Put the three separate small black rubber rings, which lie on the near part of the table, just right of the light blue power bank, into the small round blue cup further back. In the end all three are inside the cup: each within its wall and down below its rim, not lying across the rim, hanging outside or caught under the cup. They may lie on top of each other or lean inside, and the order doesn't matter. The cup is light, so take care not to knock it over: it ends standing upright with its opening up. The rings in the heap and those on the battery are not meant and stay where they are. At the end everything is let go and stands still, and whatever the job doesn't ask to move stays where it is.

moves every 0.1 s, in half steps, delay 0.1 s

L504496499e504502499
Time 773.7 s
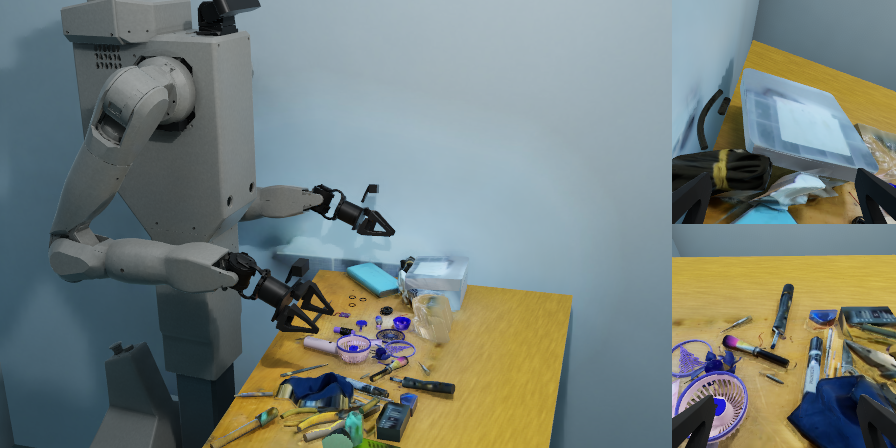C520 R493689611587539469466503406089e345673669 L537682725589535470480471407089e382674754

L517482500499498496500e515508494
L532462495497498492500e530514489
L549442488495500487500e547520483
L563424485494500483500e562524477
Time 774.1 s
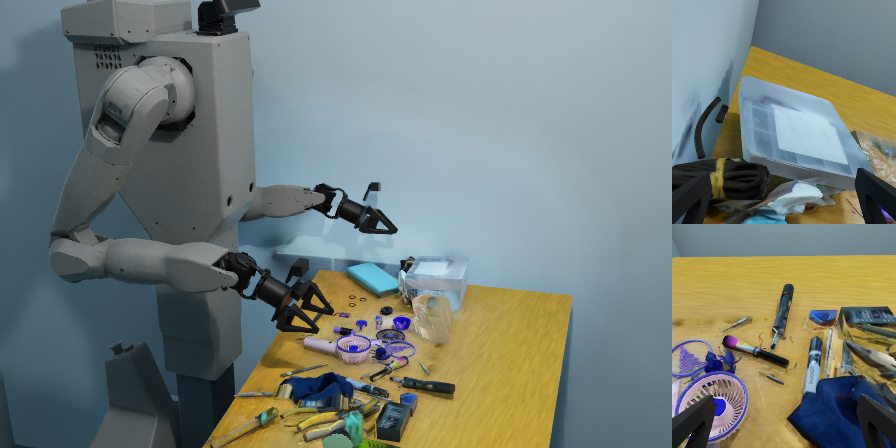C520 R493689611587539469466503406089e345673669 L540679724590533470479470407089e385675753

L566412482494498483500e569524474
L565404480493498481500e573522473
L562400483495498481500e575520472
L558404485493498481500e573516473
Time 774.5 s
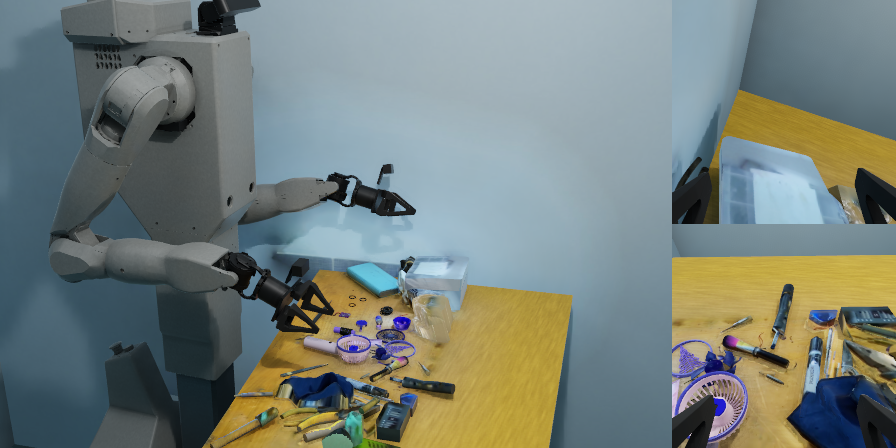C520 R493689611587539469466503406089e345673669 L552663720593520468475469408089e396679749

L551410488494498483500e568514475
L541422491495500487500e559510480
L532438495496500489500e548506485
L521462499497498492500e530504489
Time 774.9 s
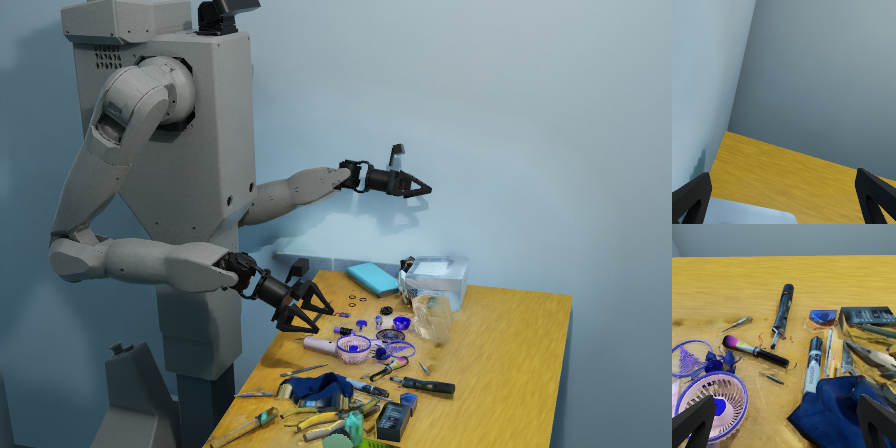C520 R493689611587539469466503406089e345673669 L560647717594509468472468409089e408682745

L510482503e515502494
L504496505
L502500506
L502500506
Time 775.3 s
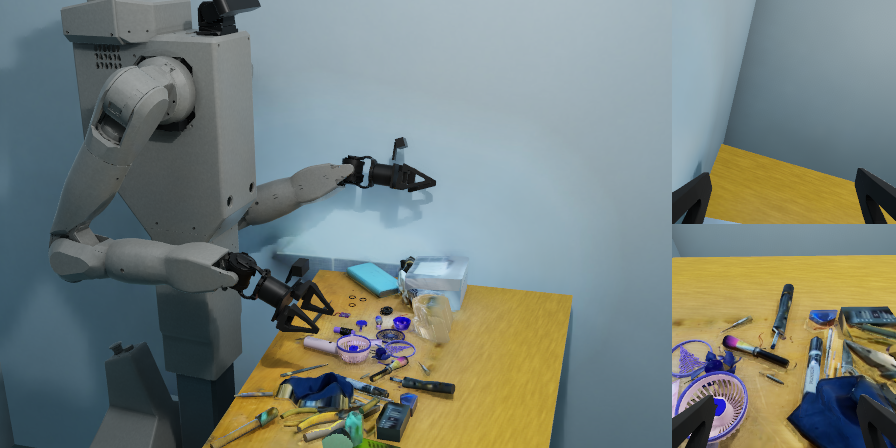C520 R493689611587539469466503406089e345673668 L562643716595506468471468410089e411682744

L502498506
L502500506
L503500503
R504504516495486508460
R509508529491472516460
R513510542488466519465
R516506543485468518486
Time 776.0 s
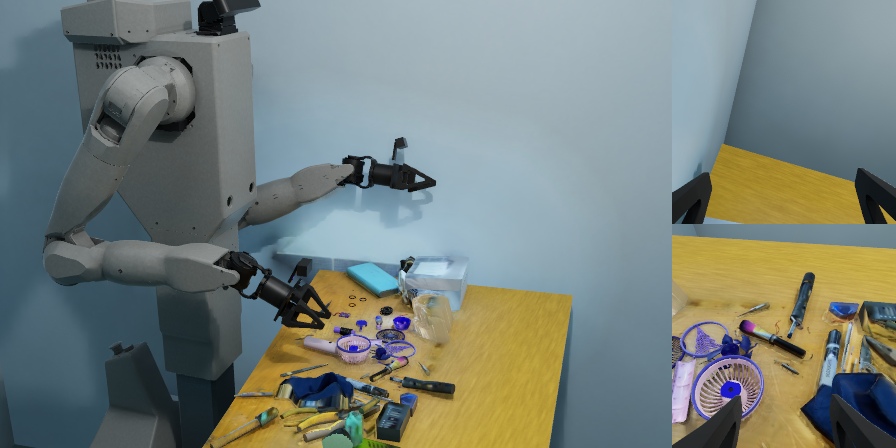C520 R494691616586546481480496402041e344673660 L562643716595506468472468410089e411682744

R518510560487466517500
R519514568487464517500
R520514565487466517500
R520512561487466517500
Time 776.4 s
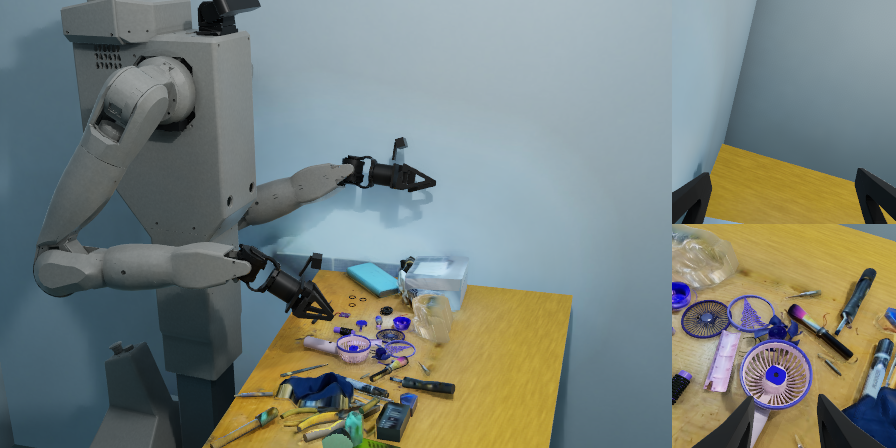C520 R496694629583555496502489401039e344673646 L562643716595506468472468410089e411682744

R520512561485466518500
R520512561485466518500
R520512559487468517500
R521510558487468517500
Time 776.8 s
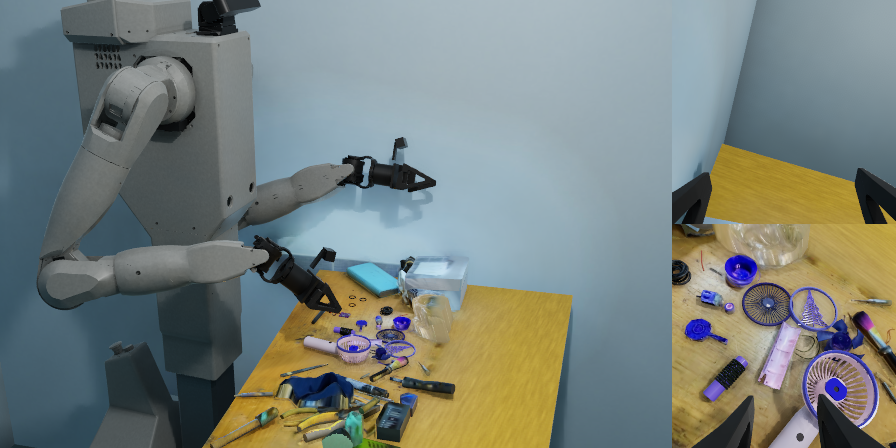C520 R500698645573567512531483407039e353674629 L562643716595506468472468410089e411682744

R521512558485468518500
R523510557485468516500
R525508555485468516500
R523508557487466516500
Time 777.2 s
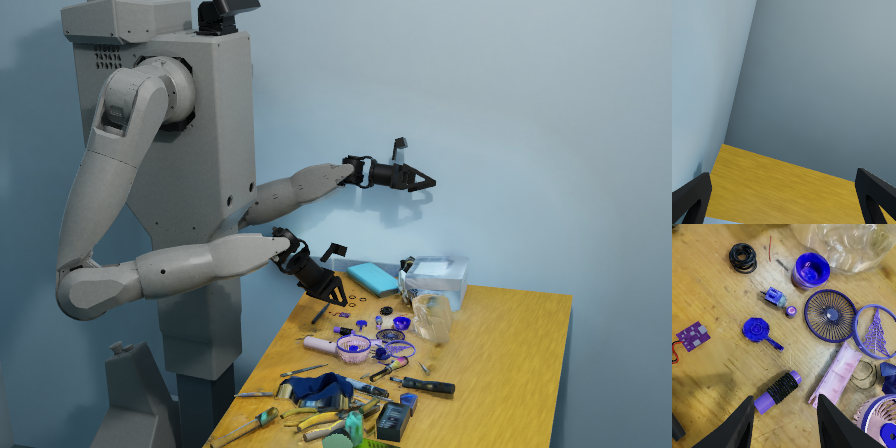C520 R502702659559578521556480419039e366675620 L562643716595506468472468410089e411682744

R524512570489468517500
R521512586492466520500e579528552
R525506574489468517500e585518533
R528504569490470514500
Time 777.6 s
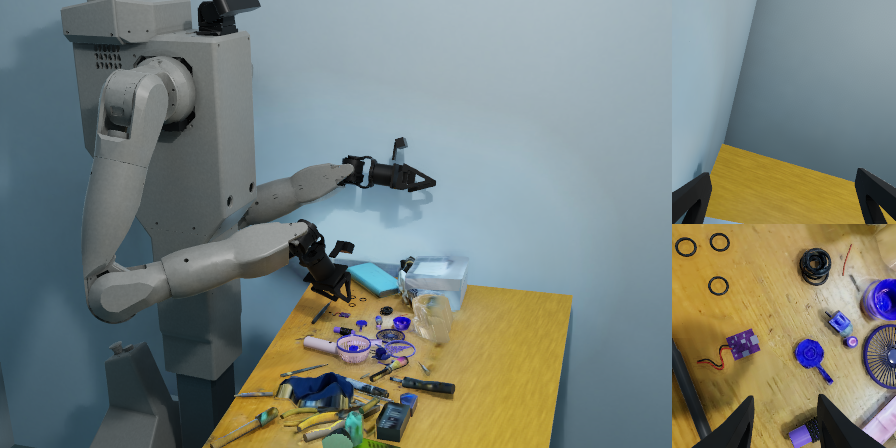C520 R503705671543586526573484434039e378679625 L562643716595506468472468410089e411682744

R527504567488468515500
R526508559487468517500e600498499
R532508558487468516500e599498515
R531504565490470512500
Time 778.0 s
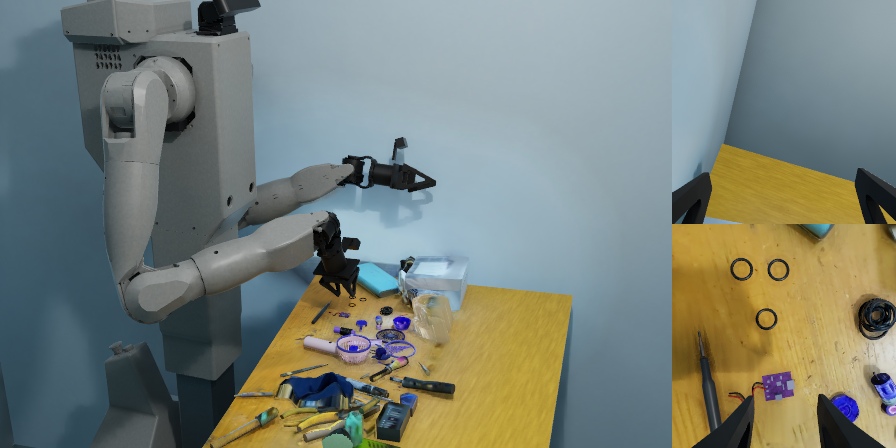C520 R506709684525593527588490453039e396680625 L562643716595506468472468410089e411682744

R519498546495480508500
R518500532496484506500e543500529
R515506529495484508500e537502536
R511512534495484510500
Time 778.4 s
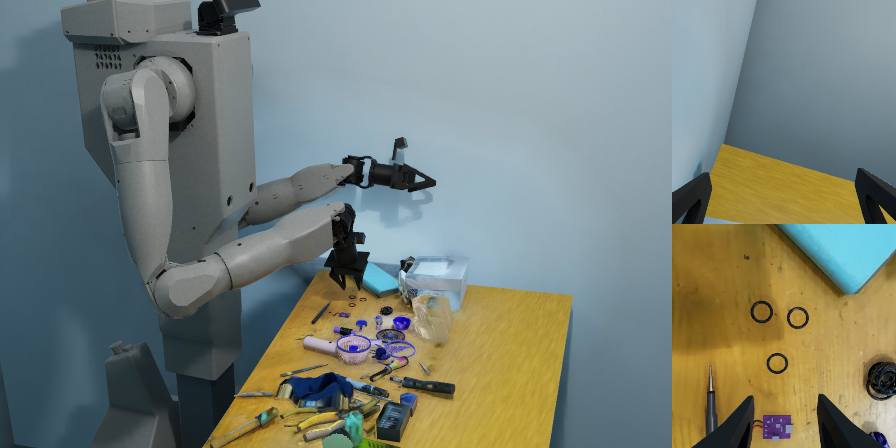C520 R510710693513596524595495468039e409679630 L562643716595506468472468410089e411682744

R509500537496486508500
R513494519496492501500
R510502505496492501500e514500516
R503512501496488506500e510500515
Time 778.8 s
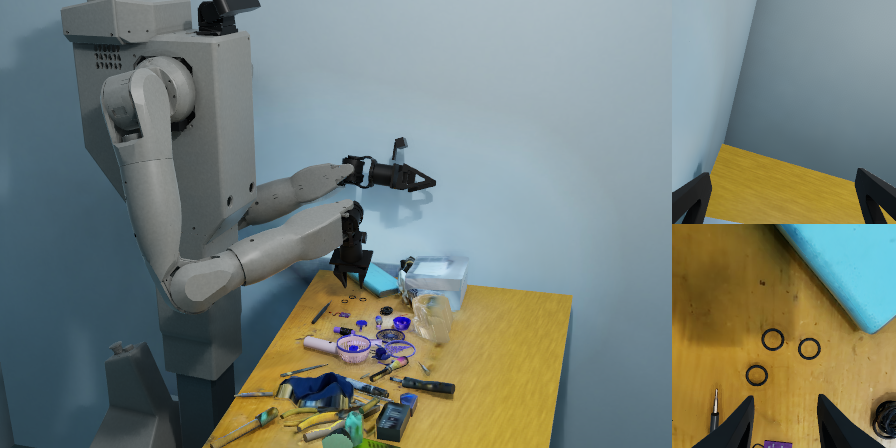C520 R510710700507597524597498476039e415678633 L562643716595506468472468410089e411682744

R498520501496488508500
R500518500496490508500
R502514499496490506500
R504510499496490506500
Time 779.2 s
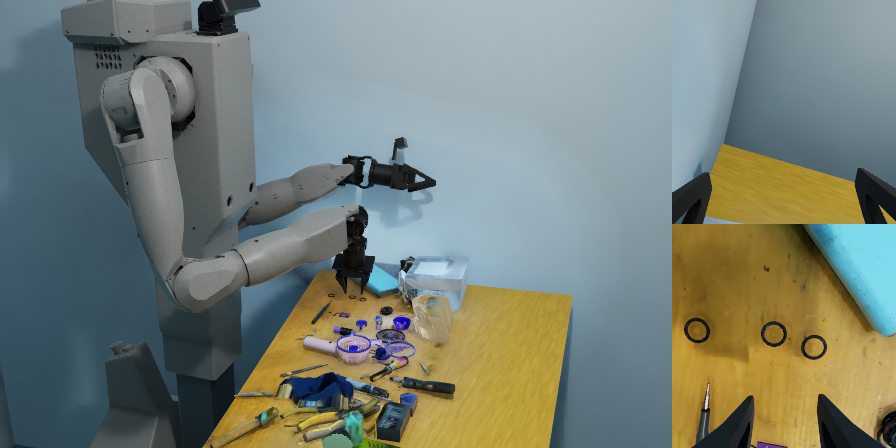C520 R510714698501598521599503483039e417678634 L562643716595506468472468410089e411682744

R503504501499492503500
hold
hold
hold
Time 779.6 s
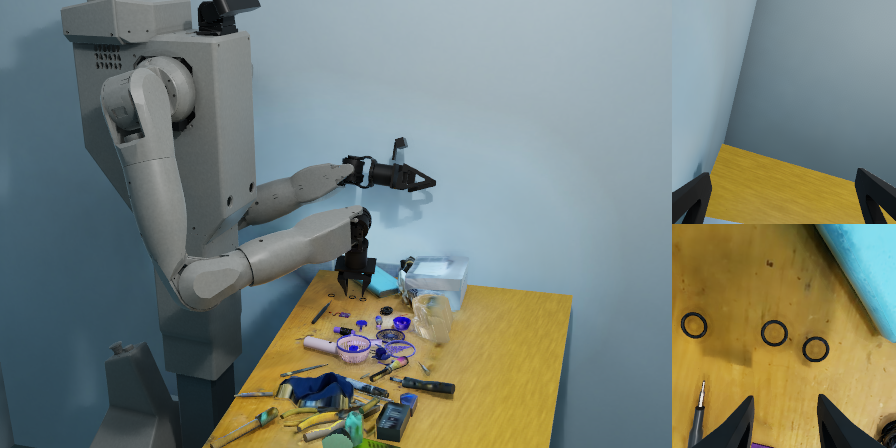C520 R510715698498598520599504487039e419677634 L562643716595506468472468410089e411682744

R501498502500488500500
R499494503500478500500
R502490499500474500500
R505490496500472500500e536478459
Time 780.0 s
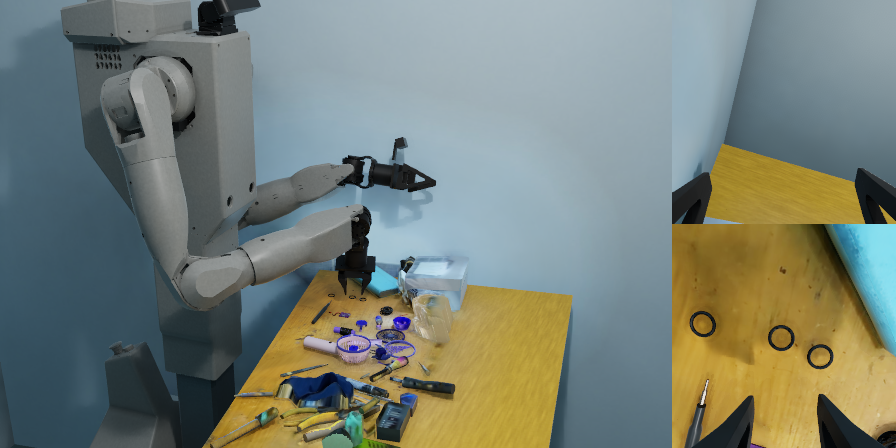C520 R510714700496598520600504497039e421677633 L562643716595506468472468410089e411682744

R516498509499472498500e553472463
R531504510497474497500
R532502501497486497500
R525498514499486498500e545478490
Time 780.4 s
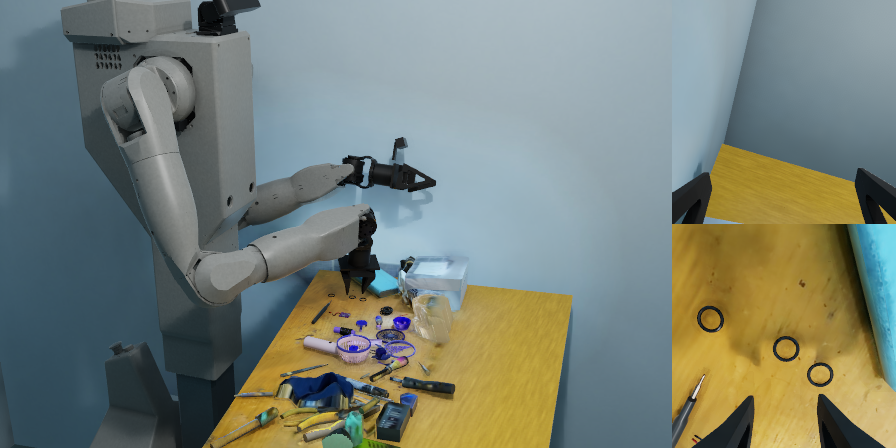C520 R512715701492598518599505516039e429673628 L562643716595506468472468410089e411682744

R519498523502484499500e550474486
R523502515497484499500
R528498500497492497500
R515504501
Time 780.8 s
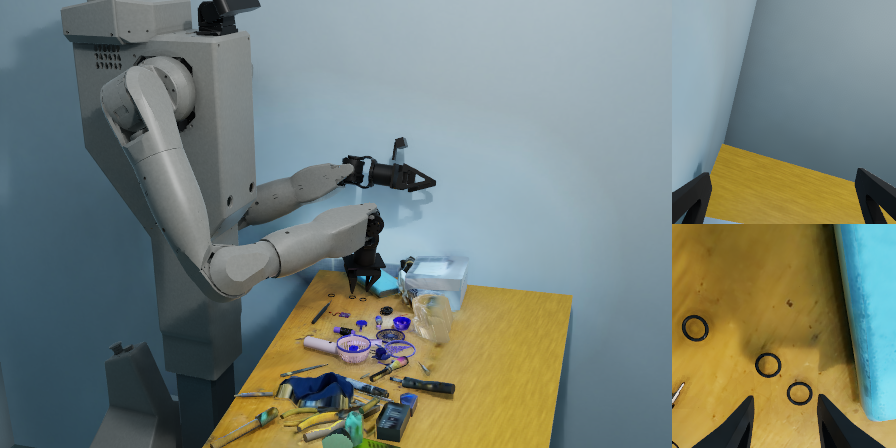C520 R515716705490598518597505526039e436669628 L562643716595506468472468410089e411682744

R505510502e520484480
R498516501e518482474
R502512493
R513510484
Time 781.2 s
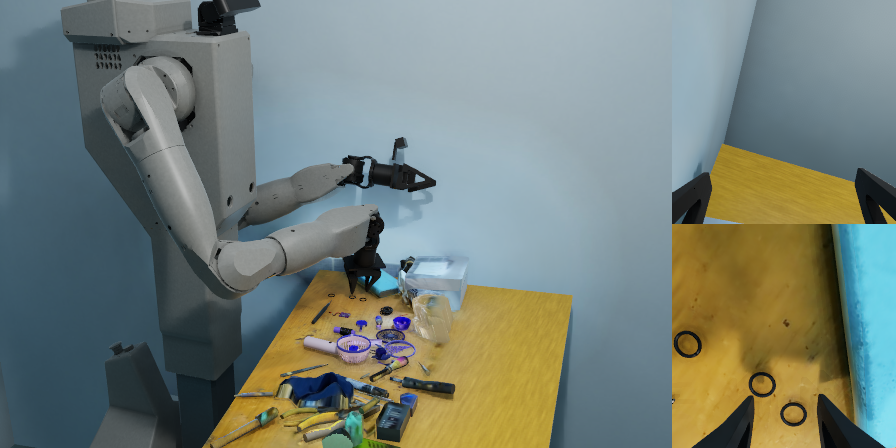C520 R514718708489598518596505529039e439667626 L562643716595506468472468410089e411682744

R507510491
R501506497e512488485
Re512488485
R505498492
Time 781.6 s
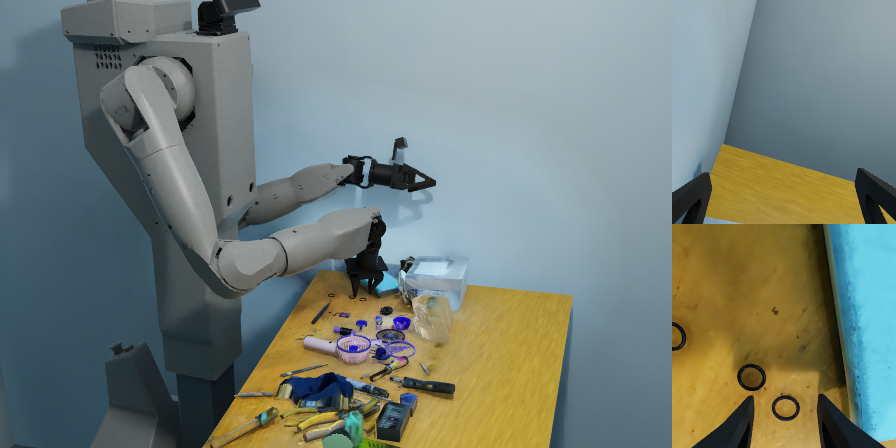C520 R515719707490598518596505528039e440666625 L562643716595506468472468410089e411682744

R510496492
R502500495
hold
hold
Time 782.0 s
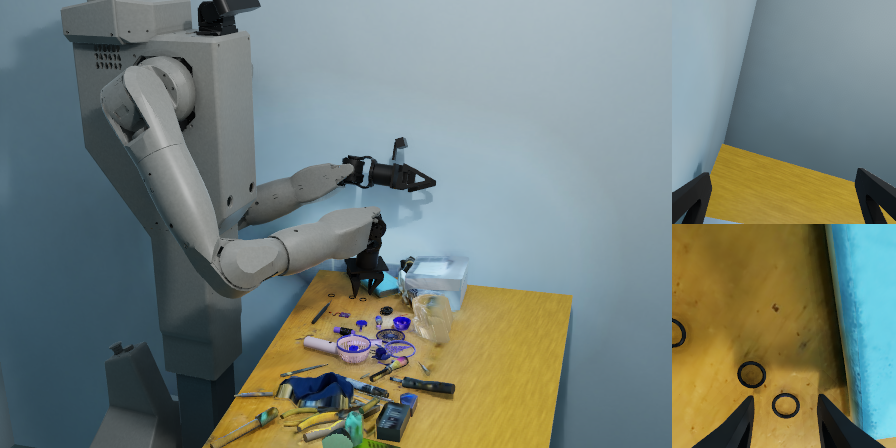C520 R516719706490598518596504527039e441666624 L562643716595506468472468410089e411682744

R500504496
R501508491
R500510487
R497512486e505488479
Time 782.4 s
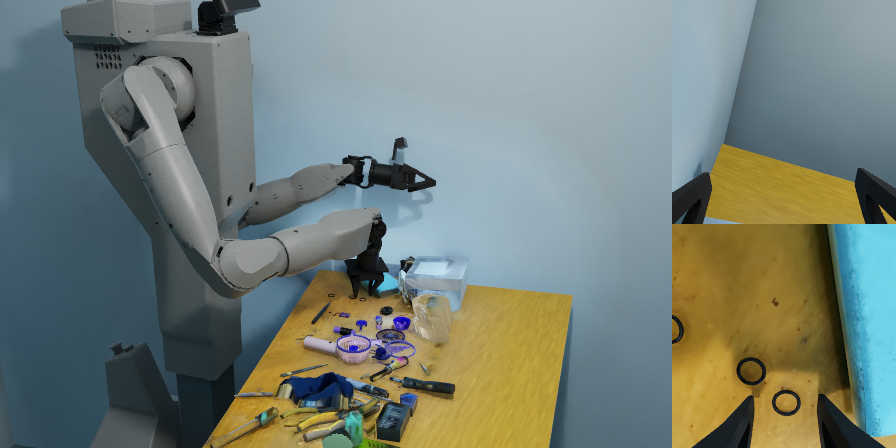C520 R516720705491598517596504527039e441665623 L562643716595506468472468410089e411682744

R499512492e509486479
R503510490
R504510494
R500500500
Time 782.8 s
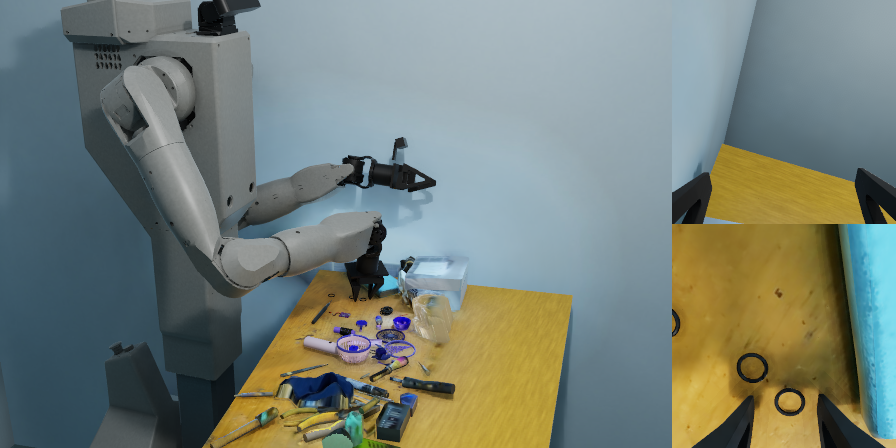C520 R516721704490598518596505527039e441664621 L562643716595506468472468410089e411682744

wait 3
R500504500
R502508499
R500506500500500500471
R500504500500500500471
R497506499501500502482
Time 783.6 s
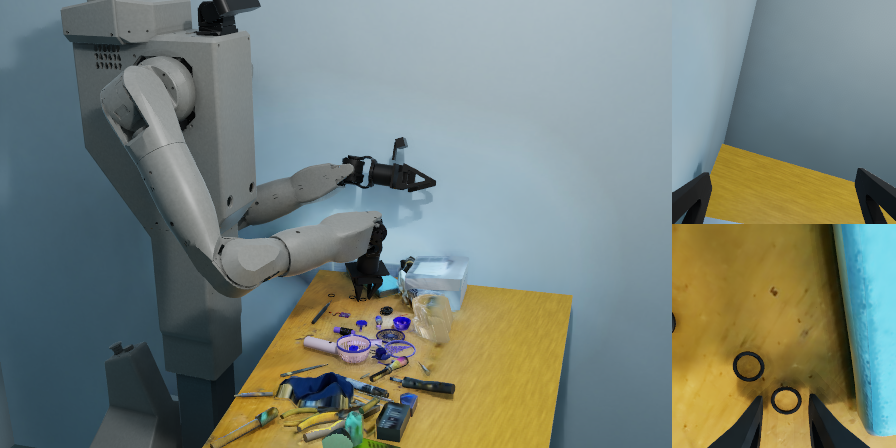C520 R516721704490598518596505527023e442664621 L562643716595506468472468410089e411682744

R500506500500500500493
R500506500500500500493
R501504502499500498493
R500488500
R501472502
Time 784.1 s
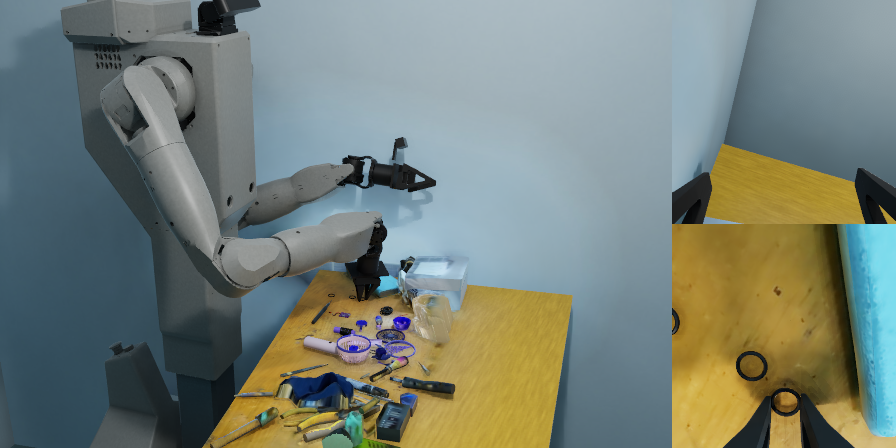C520 R516721704490598518596505527018e442664621 L562643716595506468472468410089e411682744

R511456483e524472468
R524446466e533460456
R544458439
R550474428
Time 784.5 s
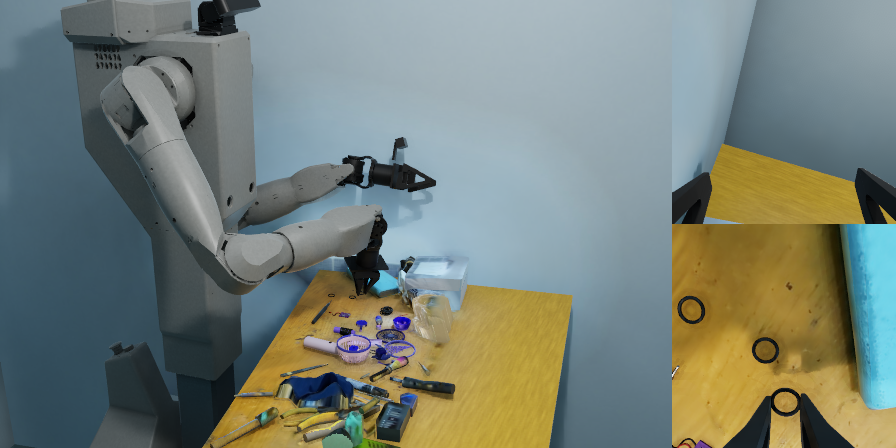C520 R517715701489598518596505528018e445660616 L562643716595506468472468410089e411682744

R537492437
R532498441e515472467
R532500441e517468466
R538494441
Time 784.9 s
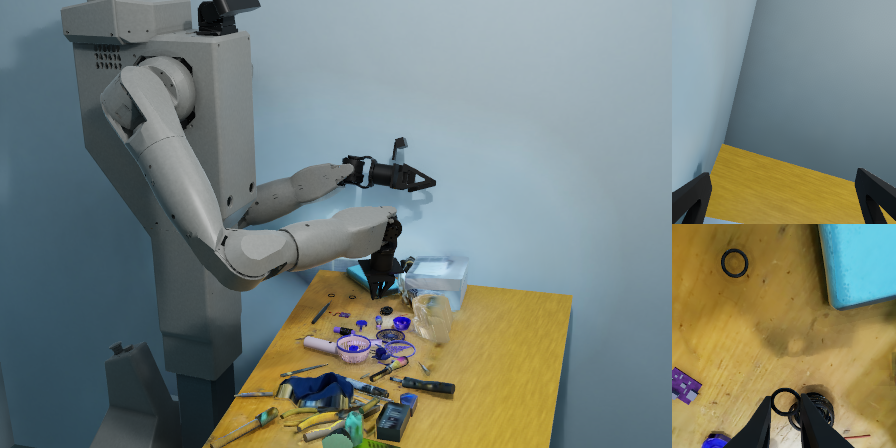C520 R524714689490598518596505527018e447655610 L562643716595506468472468410089e411682744

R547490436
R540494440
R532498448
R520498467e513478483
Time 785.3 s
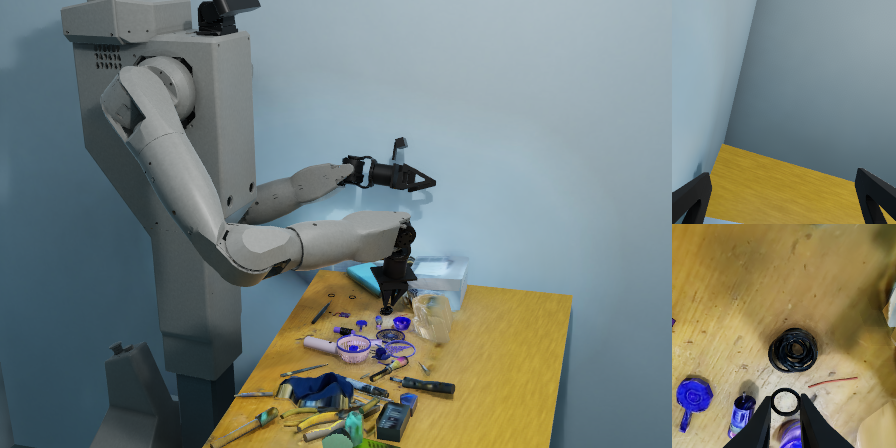C520 R532713677490598517596505527018e449651606 L562643716595506468472468410089e411682744

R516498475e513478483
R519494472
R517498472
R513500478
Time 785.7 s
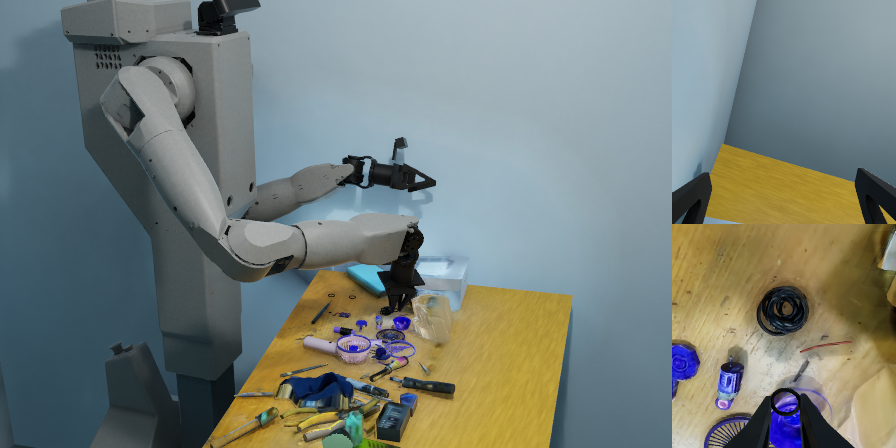C520 R536714671490598517596505527018e451648604 L562643716595506468472468410089e411682744

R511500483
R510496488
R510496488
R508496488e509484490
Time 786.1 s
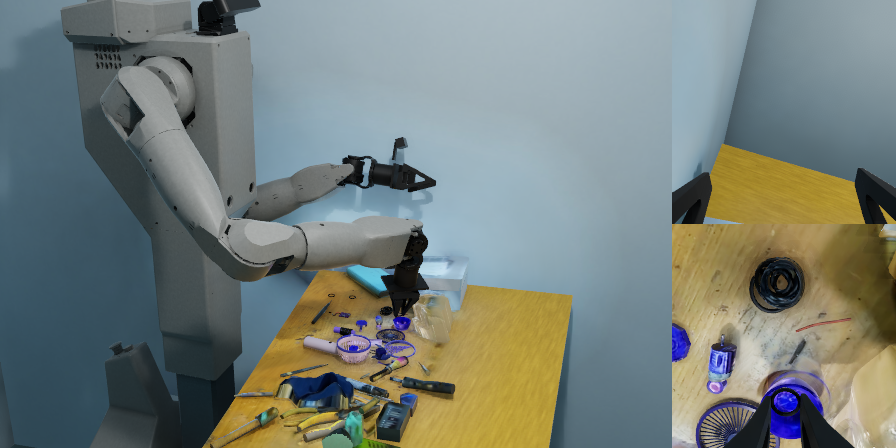C520 R537714668490598516596505527018e451647603 L562643716595506468472468410089e411682744

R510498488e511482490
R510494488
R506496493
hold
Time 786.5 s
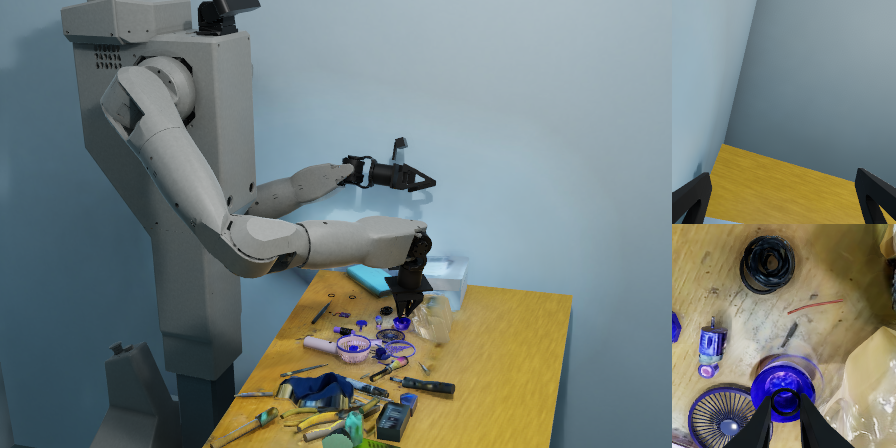C520 R539714666491598517596505526018e452645602 L562643716595506468472468410089e411682744

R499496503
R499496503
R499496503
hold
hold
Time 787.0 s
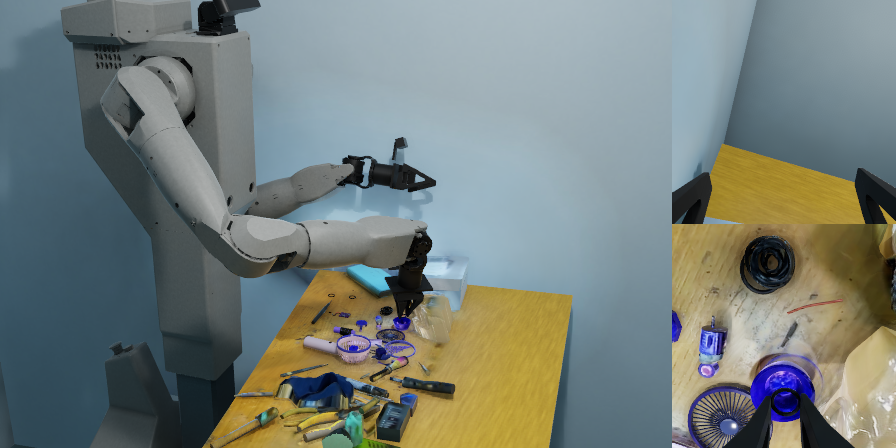C520 R540714665491598517596505527018e452645602 L562643716595506468472468410089e411682744

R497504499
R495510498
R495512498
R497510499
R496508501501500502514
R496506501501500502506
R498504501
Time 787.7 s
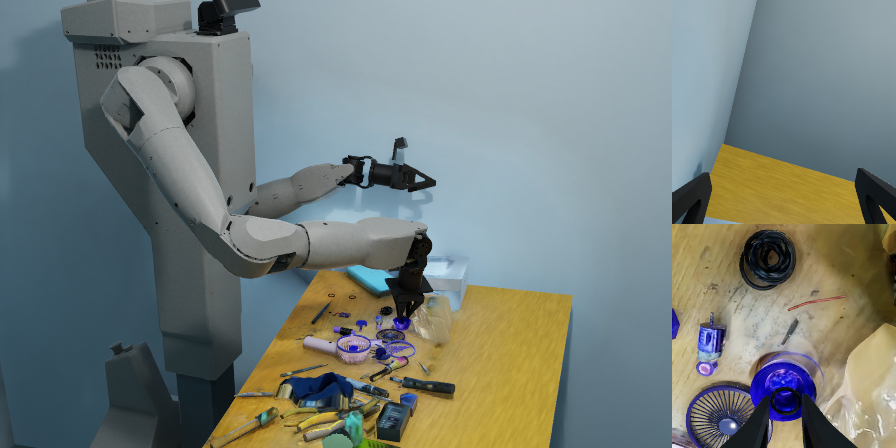C520 R540715665491598517596504527023e452645601 L562643716595506468472468410089e411682744

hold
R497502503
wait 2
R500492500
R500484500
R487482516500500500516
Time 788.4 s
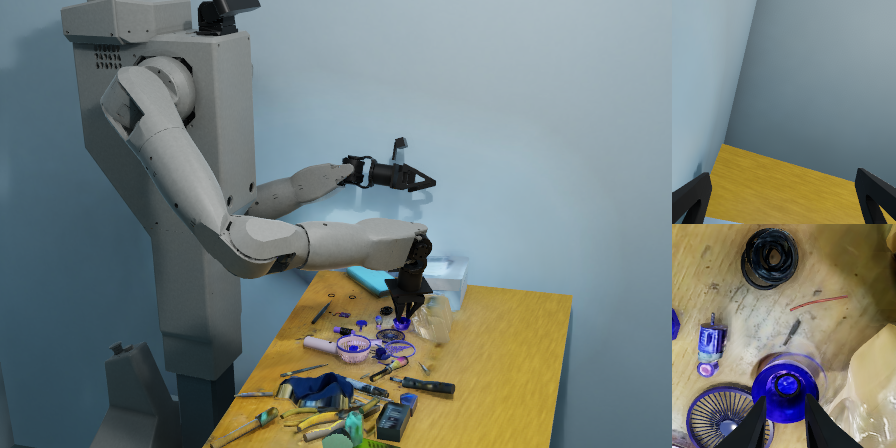C520 R539715665490598517596505527024e452645601 L562643716595506468472468410089e411682744

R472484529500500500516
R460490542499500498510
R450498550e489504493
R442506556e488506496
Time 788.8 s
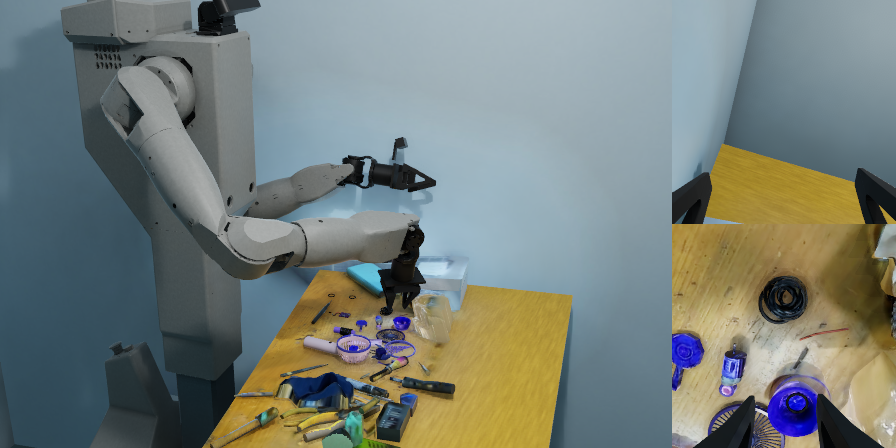C520 R533712673491598517596504526038e450646601 L562643716595506468472468410089e411682744

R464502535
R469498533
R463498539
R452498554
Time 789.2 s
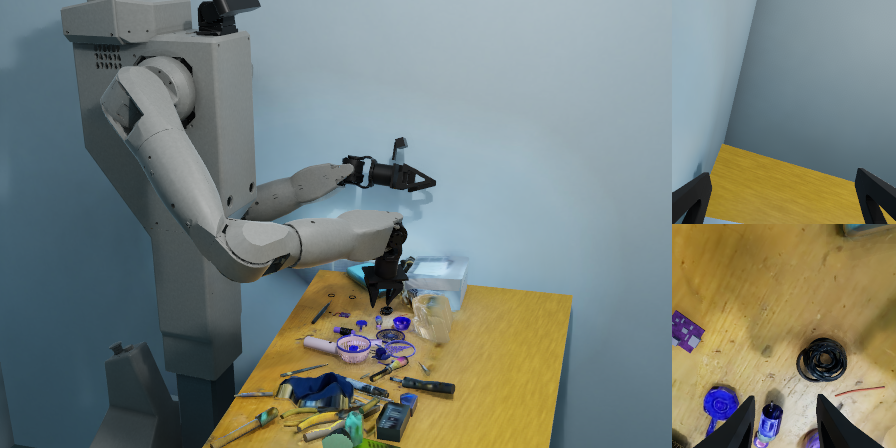C520 R525712680491598517597504526038e448648601 L562643716595506468472468410089e411682744

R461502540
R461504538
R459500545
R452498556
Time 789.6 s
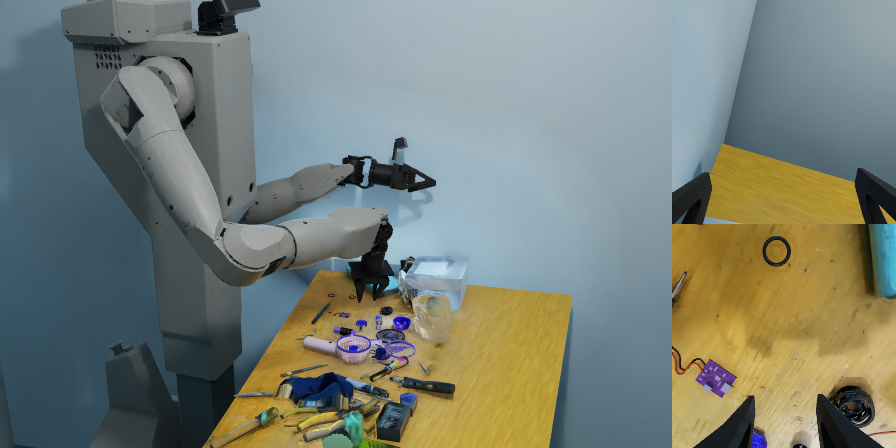C520 R517713687490598517596505526038e447650601 L562643716595506468472468410089e411682744

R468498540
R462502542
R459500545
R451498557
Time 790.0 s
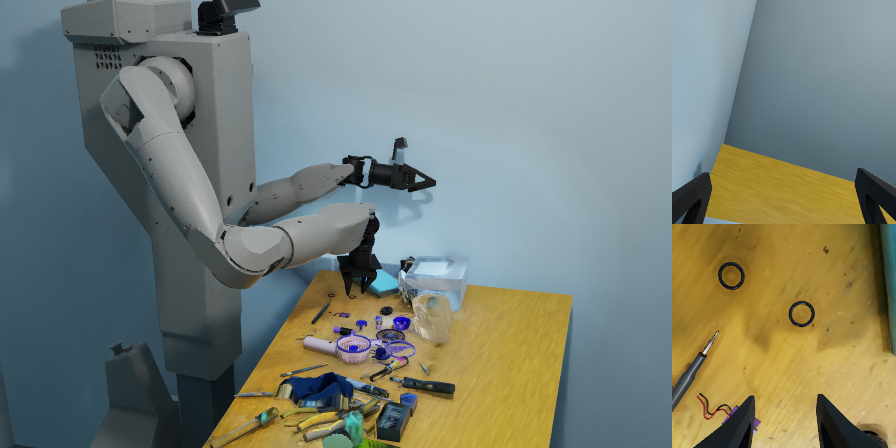C520 R510713696490598517596505526038e446652604 L562643716595506468472468410089e411682744

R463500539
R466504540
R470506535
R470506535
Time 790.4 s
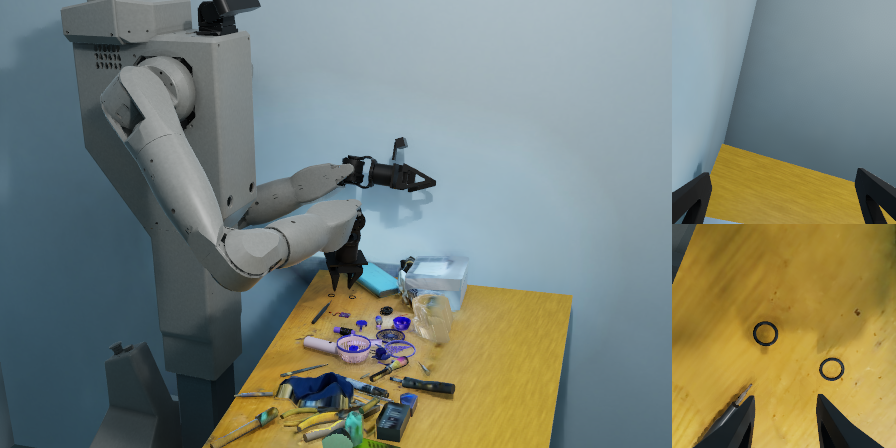C520 R502713704490598517596505526038e445655606 L562643716595506468472468410089e411682744

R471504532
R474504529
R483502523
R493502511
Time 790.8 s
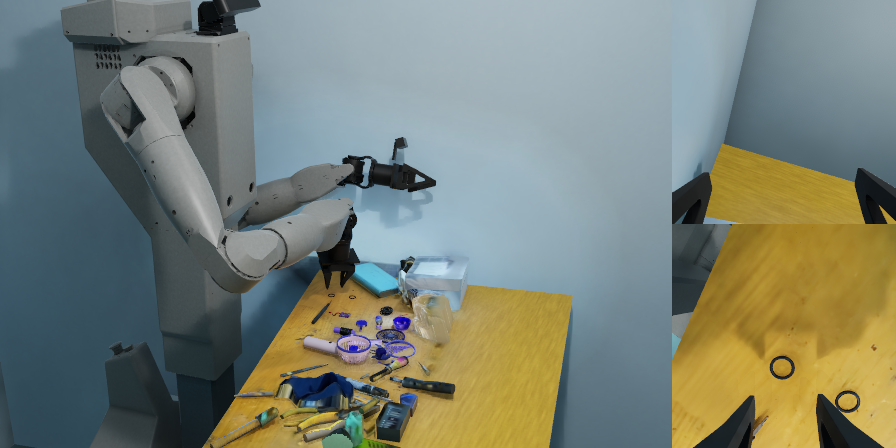C520 R497714709490598517596505526038e444657609 L562643716595506468472468410089e411682744

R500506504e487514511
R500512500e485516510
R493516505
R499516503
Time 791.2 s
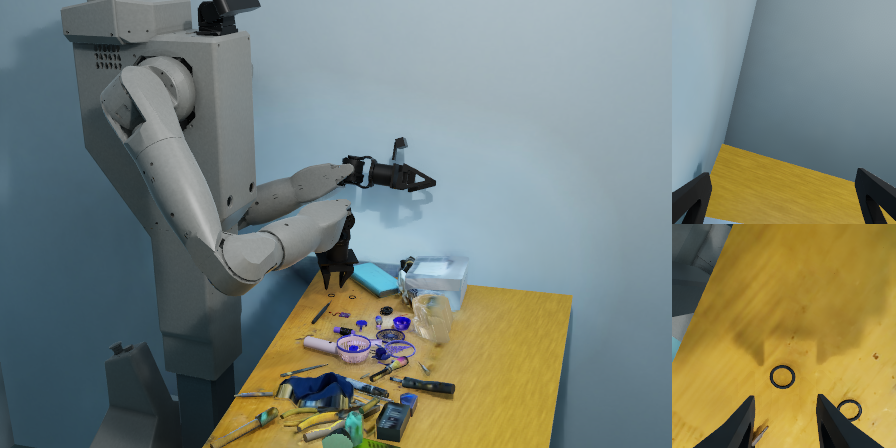C520 R496716710491598517596505526038e442659610 L562643716595506468472468410089e411682744

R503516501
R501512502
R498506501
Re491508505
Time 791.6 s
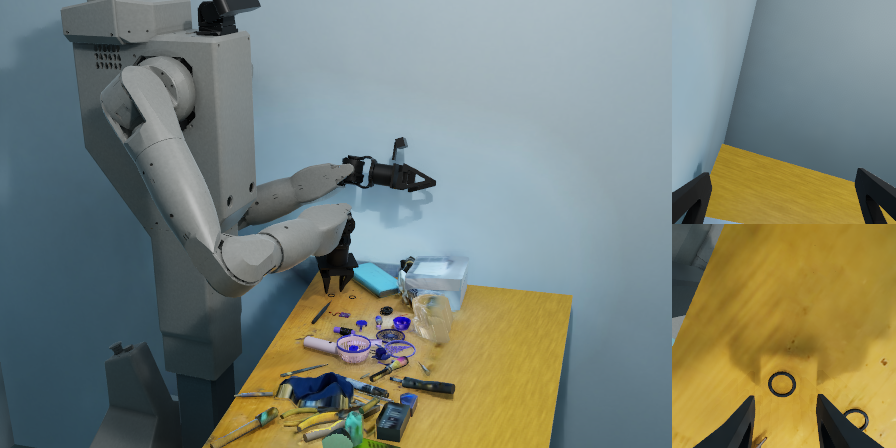C520 R496718710490598517596505526038e441660611 L562643716595506468472468410089e411682744

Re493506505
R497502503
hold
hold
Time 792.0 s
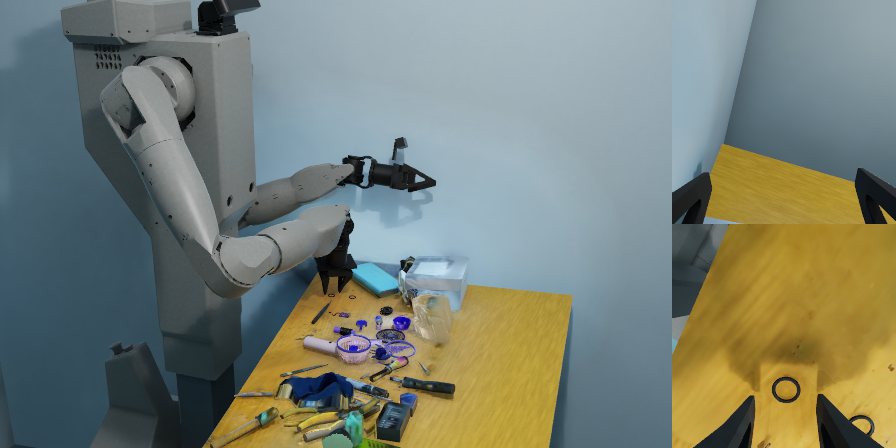C520 R495719710490598517596505526038e440661611 L562643716595506468472468410089e411682744

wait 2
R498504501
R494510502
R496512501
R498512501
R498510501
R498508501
